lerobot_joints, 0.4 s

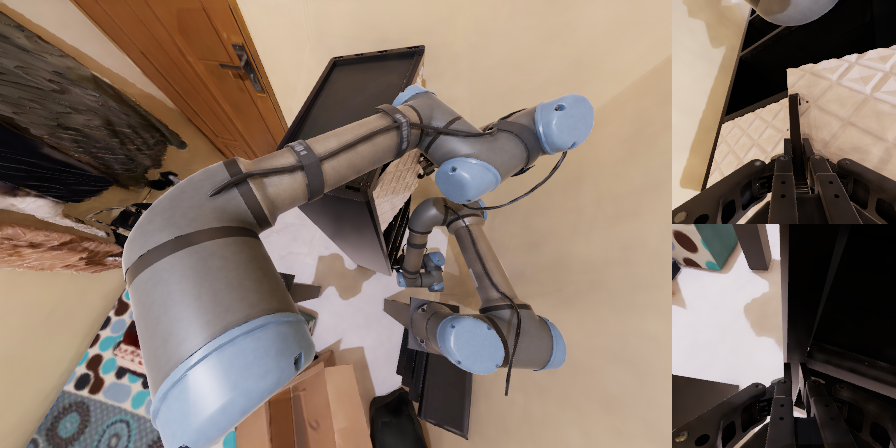R joints -80 -198 -111 33 126 -90, 240 -238 356, -16 57 -81, 98 15 -9, 11. L joints -136 -113 -80 -74 121 85, 463 -173 1105, 41 32 -86, -73 67 -10, 13. Camera 71 -20 1598, 31 15 -94, 18 -98 -10
{"right_j1.pos": -80.4, "right_j2.pos": -197.6, "right_j3.pos": -110.5, "right_j4.pos": 33.4, "right_j5.pos": 125.7, "right_j6.pos": -89.9, "right_grip.pos": 12, "left_j1.pos": -136.2, "left_j2.pos": -112.8, "left_j3.pos": -79.6, "left_j4.pos": -73.7, "left_j5.pos": 121.1, "left_j6.pos": 85.0, "left_grip.pos": 15}

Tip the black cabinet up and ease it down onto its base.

{"right_j1.pos": -80.8, "right_j2.pos": -197.5, "right_j3.pos": -110.3, "right_j4.pos": 33.5, "right_j5.pos": 125.8, "right_j6.pos": -89.8, "right_grip.pos": 12, "left_j1.pos": -136.4, "left_j2.pos": -113.9, "left_j3.pos": -78.3, "left_j4.pos": -75.1, "left_j5.pos": 121.3, "left_j6.pos": 83.6, "left_grip.pos": 0}
